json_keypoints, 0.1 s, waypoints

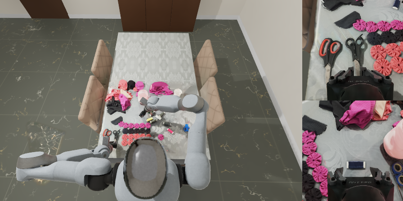R 539 72 47, 19 33 -92, 87 -50 0, 72. L 288 284 25, 50 -4 -87, -9 -100 0, 17. Camera -81 -20 1306, 51 1 -86, 2 -100 0
{"right": {"points": [516.7, 32.4, 157.7, 499.7, 94.8, 46.7, 579.2, 49.0, 46.7]}, "left": {"points": [228.3, 289.0, 128.9, 286.6, 265.5, 25.0, 289.9, 302.3, 25.1]}}

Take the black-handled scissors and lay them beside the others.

{"right": {"points": [520.2, 37.2, 139.9, 502.7, 99.7, 28.8, 583.6, 54.3, 29.3]}, "left": {"points": [229.5, 290.3, 120.5, 288.7, 275.9, 16.6, 290.3, 295.8, 16.8]}}
